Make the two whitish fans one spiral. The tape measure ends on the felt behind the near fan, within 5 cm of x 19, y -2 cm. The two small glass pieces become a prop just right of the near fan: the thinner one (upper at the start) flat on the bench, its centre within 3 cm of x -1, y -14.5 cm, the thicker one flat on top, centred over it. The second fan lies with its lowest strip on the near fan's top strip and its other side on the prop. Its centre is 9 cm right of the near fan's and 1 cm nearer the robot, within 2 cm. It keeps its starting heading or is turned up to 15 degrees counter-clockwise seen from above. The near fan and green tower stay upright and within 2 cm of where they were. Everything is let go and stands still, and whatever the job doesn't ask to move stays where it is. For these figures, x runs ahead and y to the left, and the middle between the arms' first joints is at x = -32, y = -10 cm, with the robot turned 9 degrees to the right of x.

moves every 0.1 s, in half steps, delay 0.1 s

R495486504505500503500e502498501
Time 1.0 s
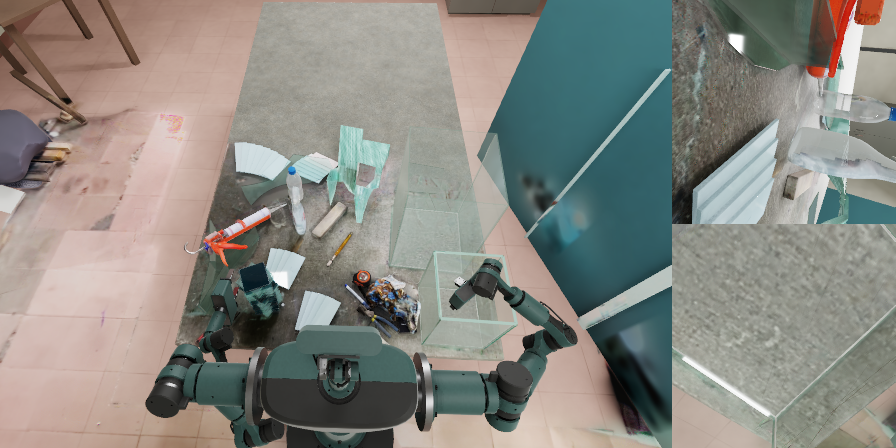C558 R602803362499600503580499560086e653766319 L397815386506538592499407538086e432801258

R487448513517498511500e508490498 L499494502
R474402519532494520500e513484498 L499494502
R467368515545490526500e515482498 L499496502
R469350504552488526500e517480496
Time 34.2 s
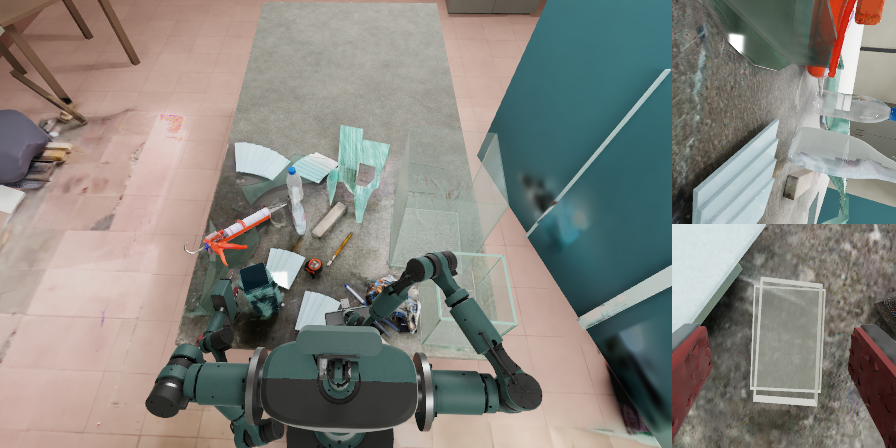C558 R501827357493593536599500517046e551700345 L397815386506538592499407538086e432801258

hold
R524494529501504498500e514490504
R582472596501518494500e550462515
R639440655504532493500e587432516
R660414670506538499500e606416507
R644406646506534506500e602422495
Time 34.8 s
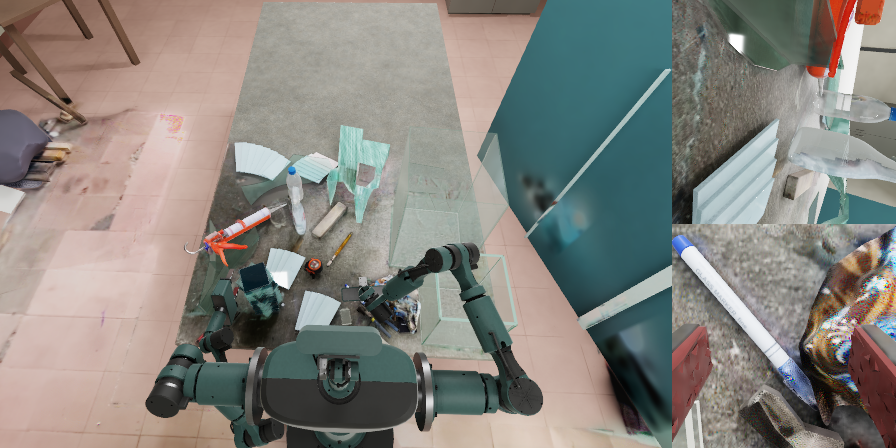C558 R526816384504592538600496498046e563691347 L397815386506538592499407538086e432801258

R596428592505524508500e572444491
R538470533502510504500e529478495
R505496503
hold
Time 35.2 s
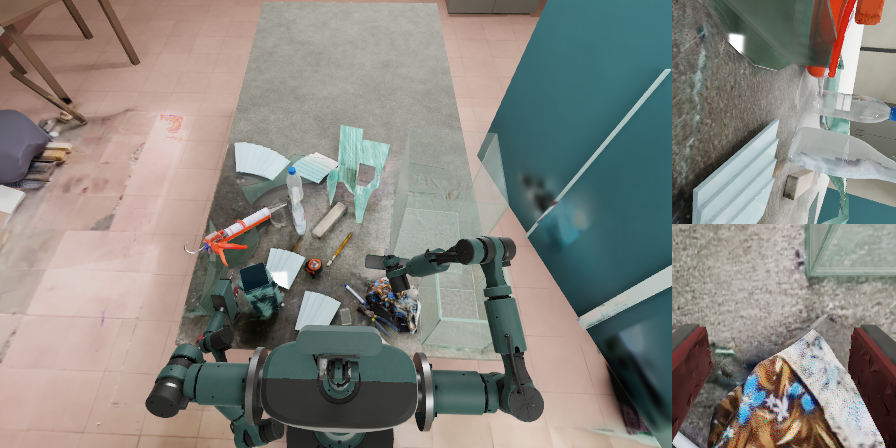C558 R539807396505592540599500487046e574683346 L397815386506538592499407538086e432801258

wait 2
Le498500499
L502498501500502500500e489504498
L502496504501506498500e476510497
L503492507504508498500e463514498
L505490508504510498500e451516495
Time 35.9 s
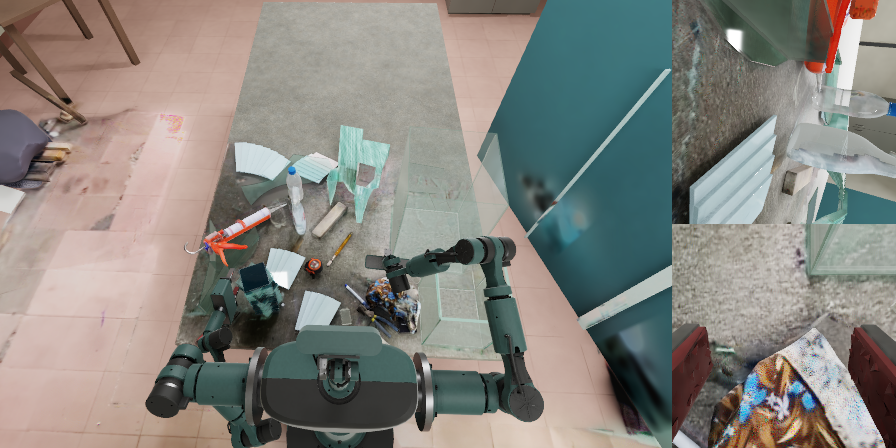C558 R538807396505592540599500487046e574683346 L398813387509536593500407536086e427803257

L505490508503512499500e438518497
L505490510503516499500e427520499
L505488510502518497500e416518502
L505484510502518497500e405516505
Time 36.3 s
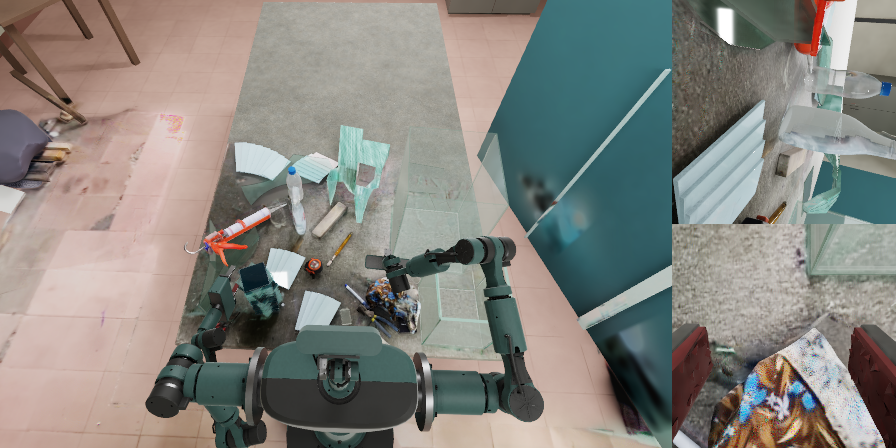C558 R538807396505592540599500487046e574683346 L399811389520534592502406534086e412806257

L506482509499520497500e396512508
L506480506498522499500e388506513
L506478506498524499500e381498518
L504478505494524499500e376488522
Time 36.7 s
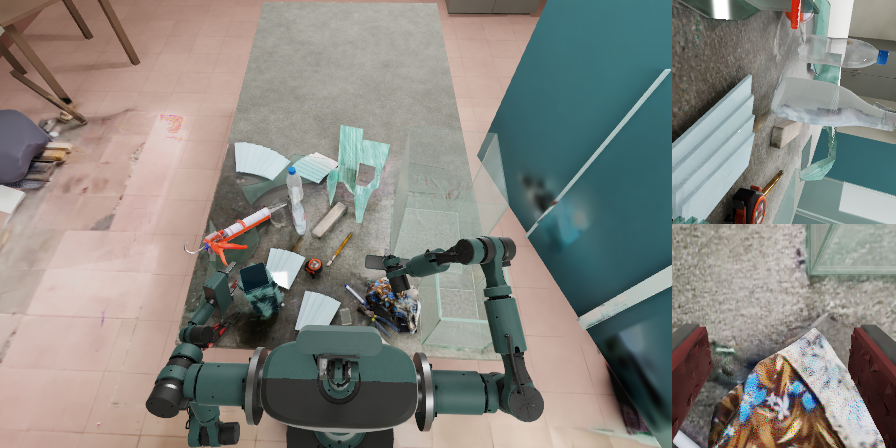C558 R538807396505592540599500487046e574683346 L400807390535534587505406534086e390807260

L503476502493524500500e373478529
L503474499493524500500e374466532
L501472498488524500500e373454537
L500468496486524503500e374442544
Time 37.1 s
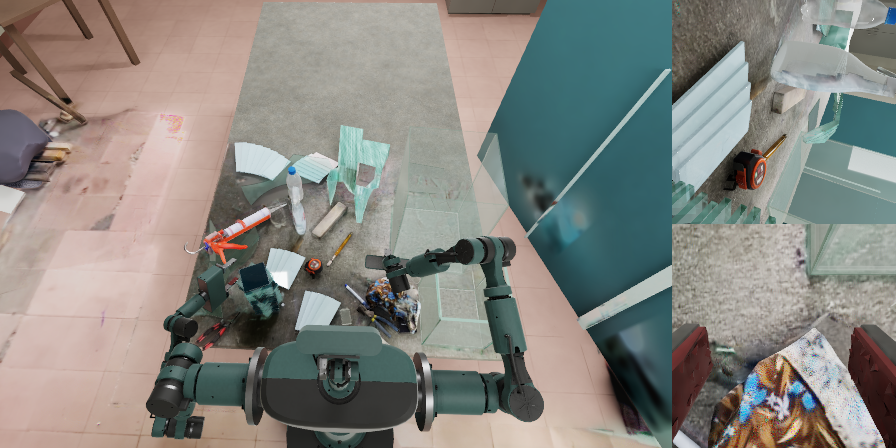C558 R538807396505592540599500487046e574683346 L401802390548538579509408538086e366802265

L500466493485522505500e380430545
L501466491482520506500e387418550
L502464489482518506500e397408551
L501460487481518507500e406398552
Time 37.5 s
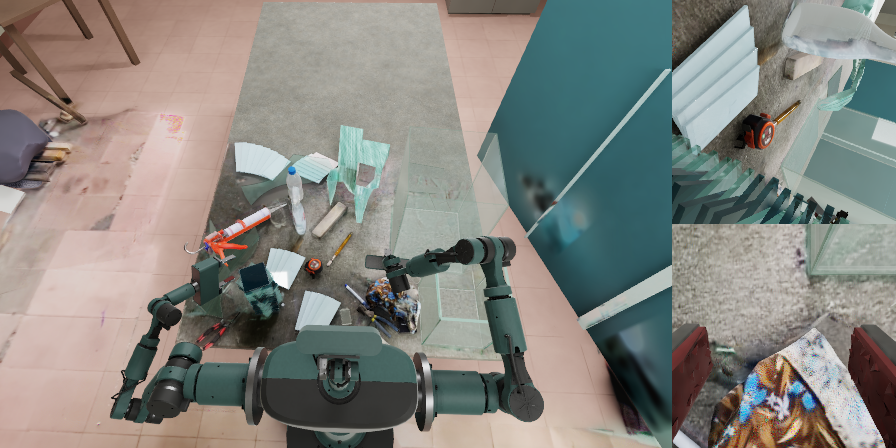C558 R538807396505592540599500487046e574683346 L401793389560549564519414548086e339784277

L503460483479518511500e416388556
L504460482478514512500e428382554
L505460480478512512500e442378551
L507460478478510512500e456376548
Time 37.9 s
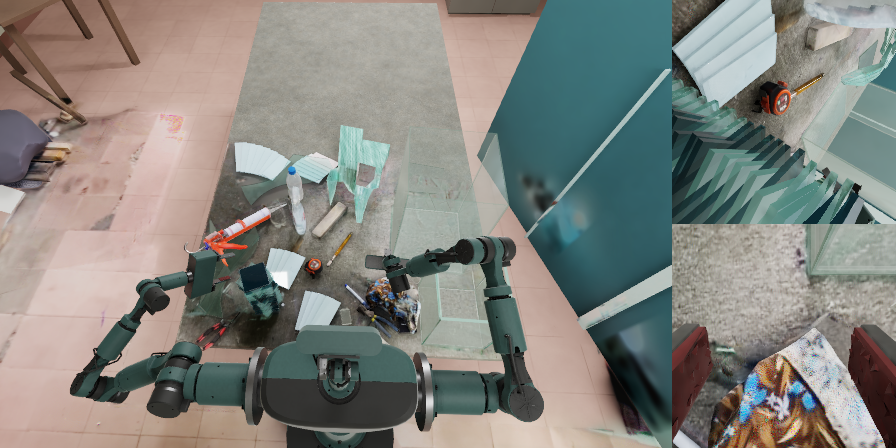C558 R538807396505592540599500487046e574683346 L402784385562562548531425558086e324760288

L507462474478508512500e467374545
L510464473477506514500e479374541
L512466472477504514500e491376541
L512466472481502516500e501382536
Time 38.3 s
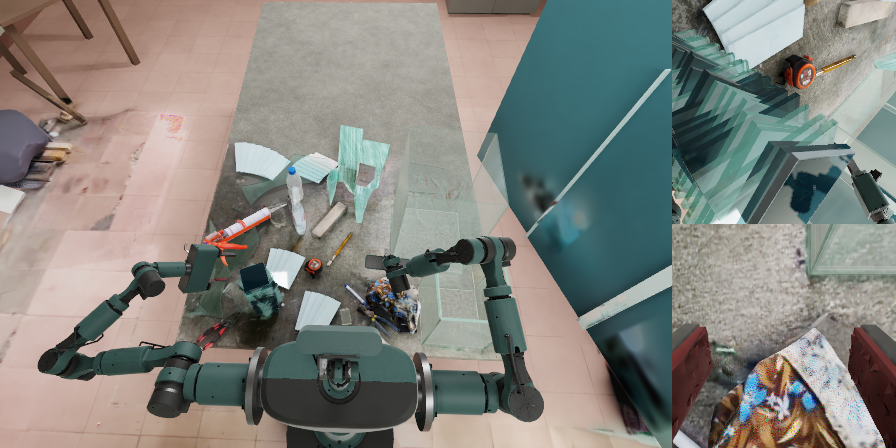C558 R538807396505592540599500487046e574683346 L404776379558574534539438568086e319734297

L514470471481502516500e509388531
L516480467480502513500e514398530
L511474474484498514500e520406522
L513476475486498515500e525414520
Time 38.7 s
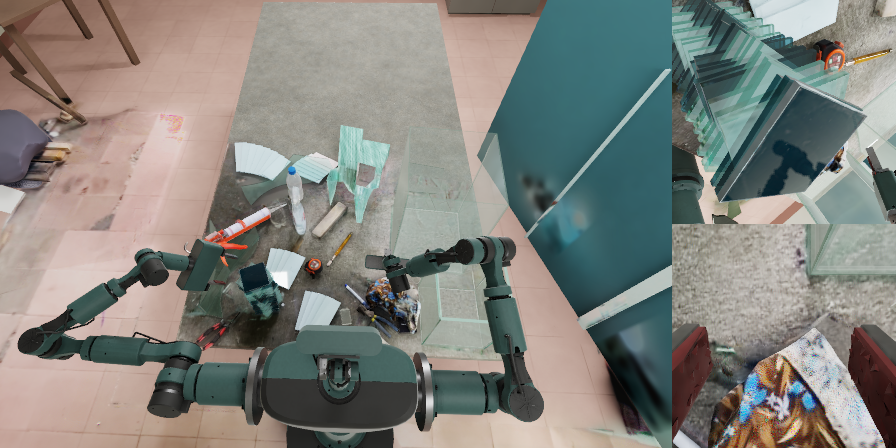C558 R538807396505592540599500487046e574683346 L407769373550583524545452575086e321713303

L513484475485498512500e527426517
L509488478488498511500e526436511
L507490481492498509500e522448509
L507492485493498507500e519458507
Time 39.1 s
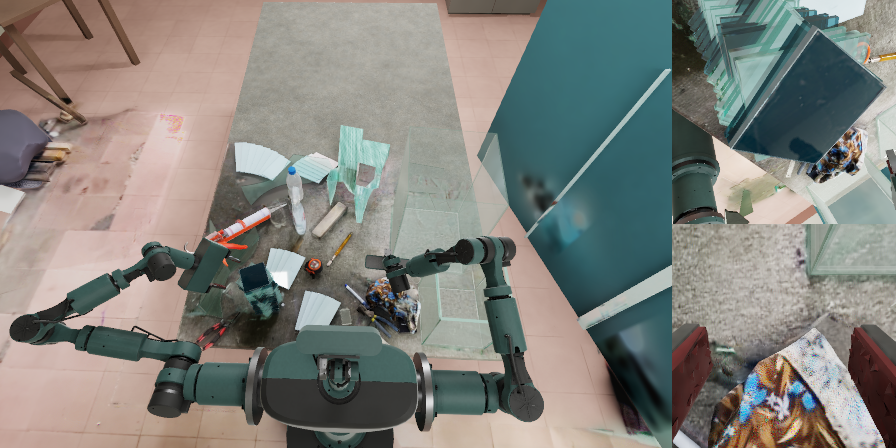C558 R538807396505592540599500487046e574683346 L409766369543589517547462580086e325699306

L505496489494498506500e515470507
L501498494e510482504
Le505492503
hold
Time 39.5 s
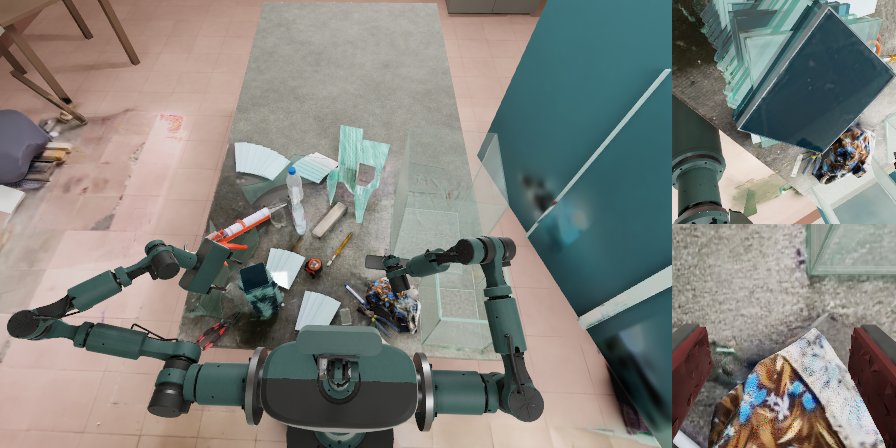C558 R538807396505592540599500487046e574683346 L410766367541590515548465581086e328695307

hold
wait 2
L500500500499500502483
L500500500500500500483
L500500500500500500493
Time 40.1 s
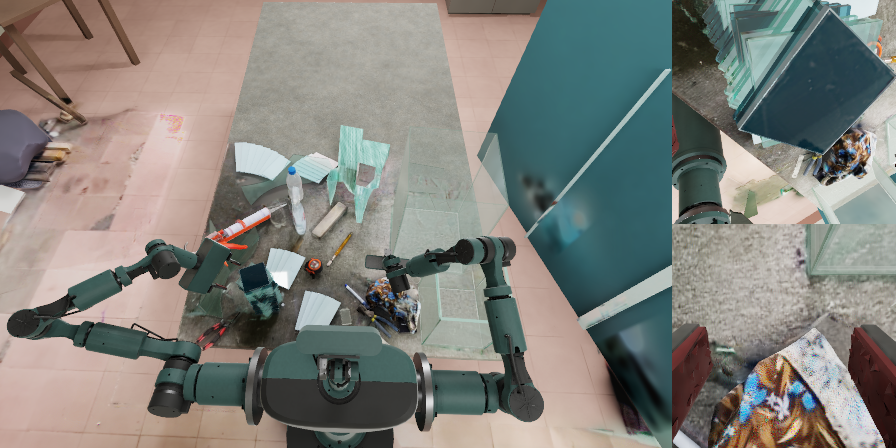C558 R538807396505592540599500487046e574683346 L410766367541590515548465581072e328694307

hold
hold
hold
hold
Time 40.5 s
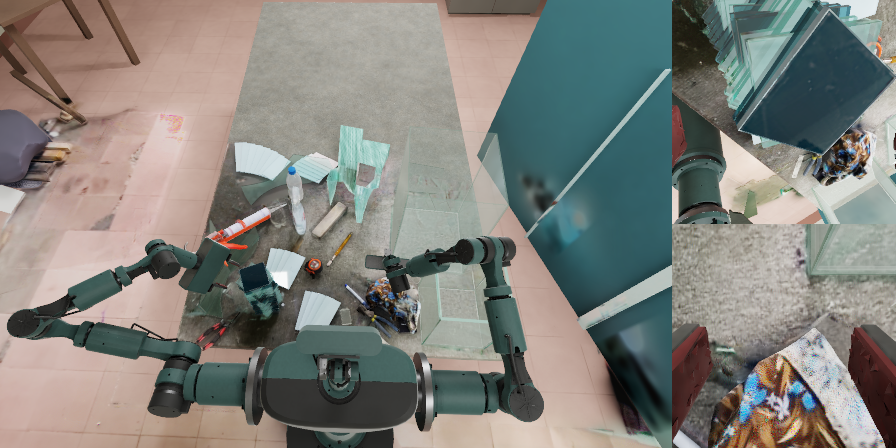C558 R538807396505592540599500487046e574683346 L410766367541590514548466581071e329693308

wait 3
L496504507501502503500e504496505
L482512524503506511500e514484518
L469524546505512522500e532470536
L462534566506522532500e548462558
L464544581506532539500e568462580
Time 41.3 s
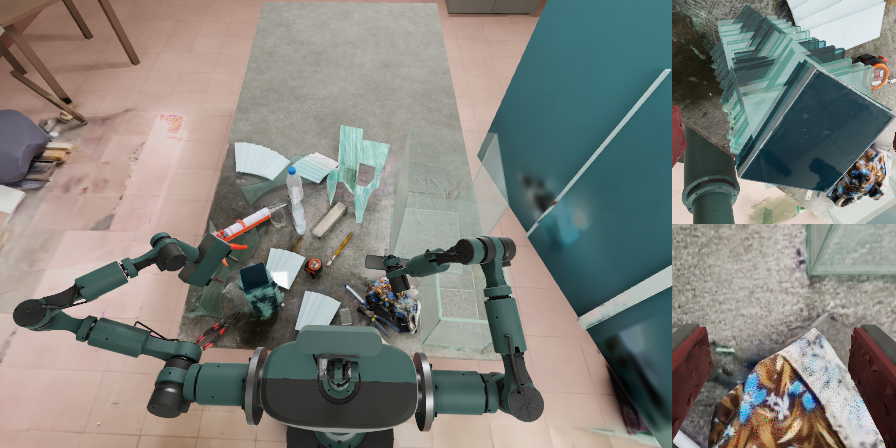C558 R538807396505592540599500487046e574683346 L404770377528595515560471574071e336689316

L476554588506542544500e585470598
L497566592503552544500e602486613
L526576591501560543500e618508621
L558592581497566538500e625536620
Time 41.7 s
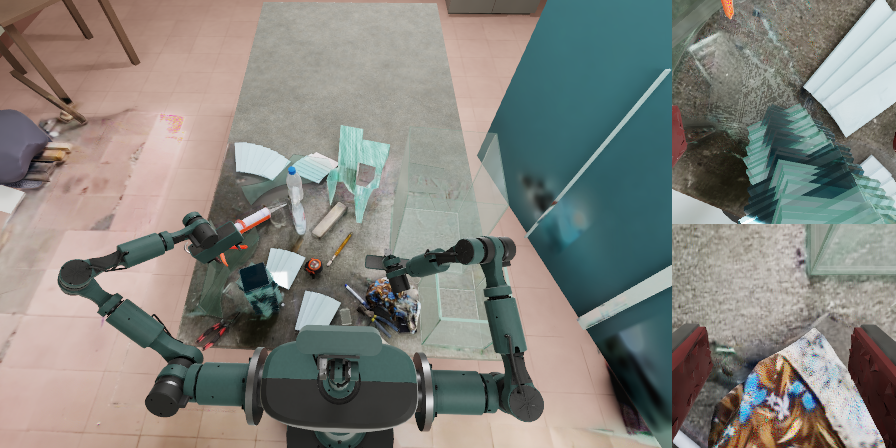C558 R538807396505592540599500487046e574683346 L403783397501599514590493544071e356687337

L592602564494572532500e632560610
L617612542492572524500e631578596
L629614519491566518500e623588574
L631610494490562513500e614590555
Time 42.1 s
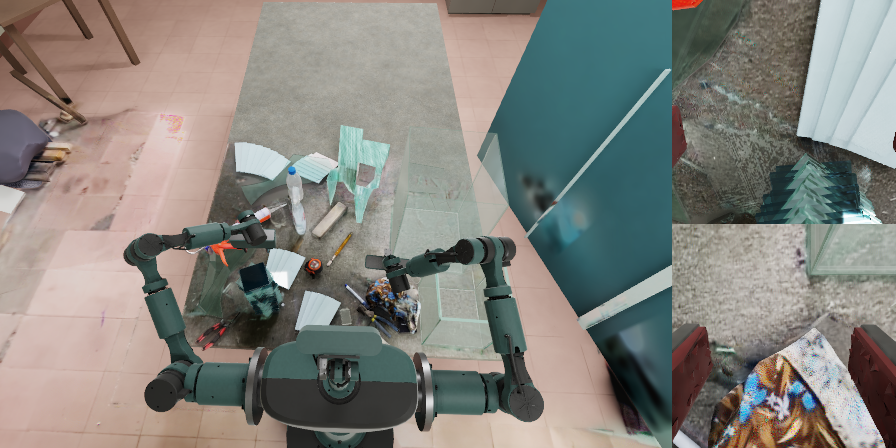C558 R538807396505592540599500487046e574683346 L426804409489599513599512492071e382699357

L619592482490552505500e594580535
L592568477492536502500e568562519
L556542483496520502500e541538509
L520516491499508502500e515514502
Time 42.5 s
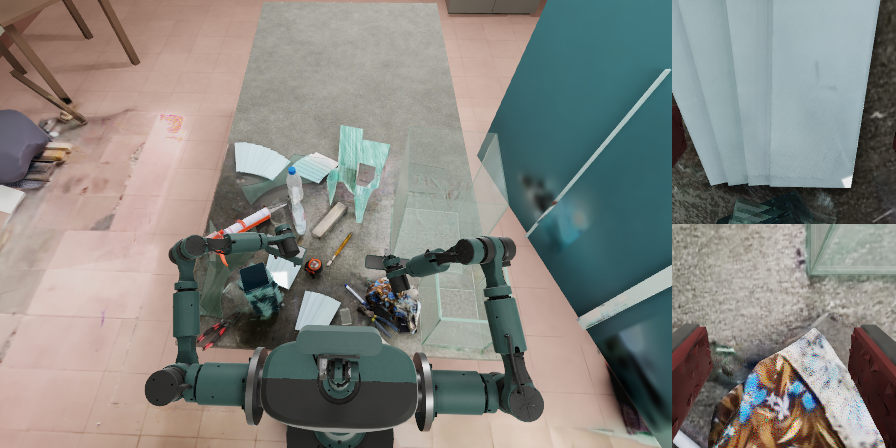C558 R538807396505592540599500487046e574683346 L446819405489599511592514463071e398712363

L504504498
hold
hold
hold
L498510499500500500508
